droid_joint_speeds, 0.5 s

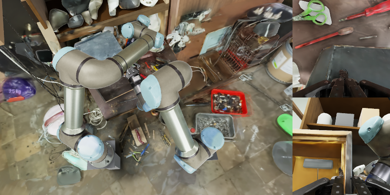R joints 124 -51 121 -270 -98 171, 459 117 308, 85 40 34, 39 -92 11, 11. L joints 54 -59 74 -79 -75 -152, 584 134 150, -19 46 -87, -92 -39 0, 1. Camera -195 26 1057, 47 -2 -88, -7 -100 -2

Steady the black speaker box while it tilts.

[0.03, 0.02, -0.01, 0.00, -0.03, 0.03, 1.00, 0.01, -0.02, 0.04, -0.01, 0.01, 0.00, 1.00]
